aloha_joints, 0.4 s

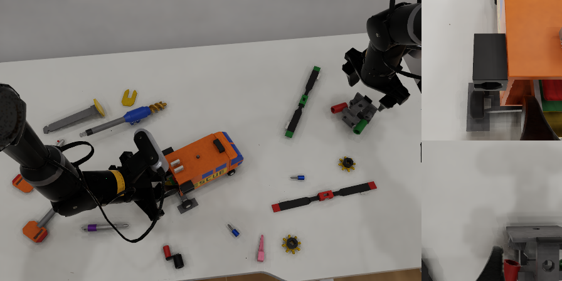R joints -1 139 -92 -20 39 75, 471 -365 92, 14 -22 -97, -87 -49 -1, 74. L joints -18 142 -53 49 -44 -1, 336 71 37, 28 -66 -70, -92 -39 0, 28. Camera 19 24 718, 51 -6 -86, -11 -99 0
[-0.321, 2.487, -0.930, 0.861, -0.768, -0.018, 0.28, -0.019, 2.418, -1.610, -0.352, 0.676, 1.303, 0.74]

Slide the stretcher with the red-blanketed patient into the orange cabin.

[-0.322, 2.488, -0.936, 0.858, -0.766, -0.021, 0.19, -0.019, 2.418, -1.610, -0.352, 0.676, 1.302, 0.74]
